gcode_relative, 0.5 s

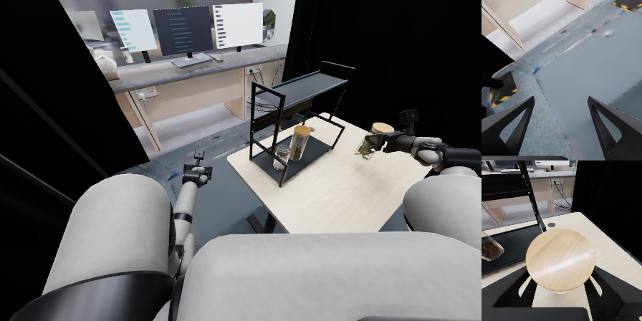R 557 -482 153, 90 18 -39, 20 -98 0, 66. L 598 286 -77, 75 15 -65, 0 -98 -22, 89. Base. Camera 62 60 536, 70 1 -71, -1 -100 -2

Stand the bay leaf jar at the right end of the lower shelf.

T1 G91 G1 X19.4 Y63.9 Z-3.3 A0.7 B0.7 C8.1 S25.6
M100 (base) 0.0 0.0 -0.1
